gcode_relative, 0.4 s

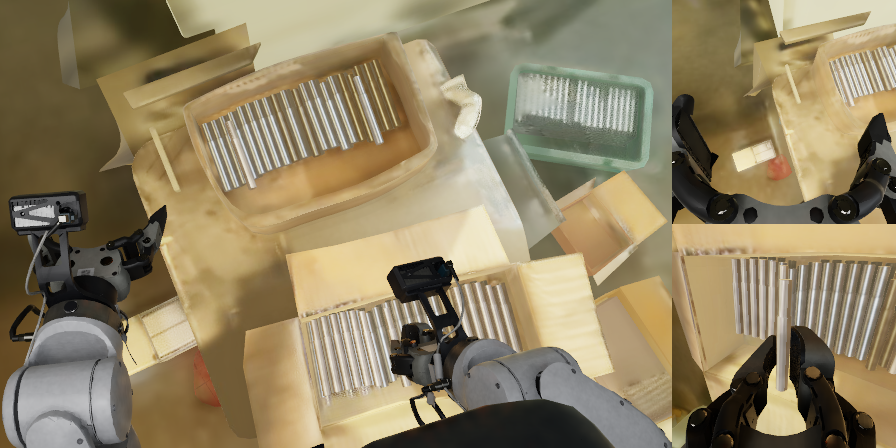R 233 -56 104, 32 38 -87, 1 -92 -39, 11. L 457 233 245, 81 -15 -56, -16 -99 2, 121. Camera 227 28 1170, 16 -4 -99, -26 -97 0

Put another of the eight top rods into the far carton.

T1 G91 G1 X88.2 Y34.6 Z17.3 A-2.3 B-0.6 C1.5 S0.0
